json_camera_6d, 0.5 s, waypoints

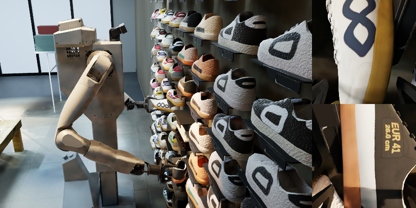R 106 396 1596, 98 14 13, 18 -89 -41, 89. L 0 0 2240, 99 -6 12, 4 98 17, 90. Camera 949, 0 -94 -34
{"right": {"position": [0.106, 0.396, 1.596], "rotation": [-0.055, -0.424, 0.904, 0.184, -0.894, -0.408], "gripper": 0.089}, "left": {"position": [0.000, 0.000, 2.240], "rotation": [0.127, 0.169, -0.977, 0.035, 0.984, 0.175], "gripper": 0.090}}

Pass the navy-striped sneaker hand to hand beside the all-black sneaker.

{"right": {"position": [0.111, 0.389, 1.598], "rotation": [-0.070, -0.424, 0.903, 0.160, -0.898, -0.409], "gripper": 0.029}, "left": {"position": [0.005, -0.013, 2.246], "rotation": [0.151, 0.184, -0.971, 0.097, 0.975, 0.200], "gripper": 0.006}}
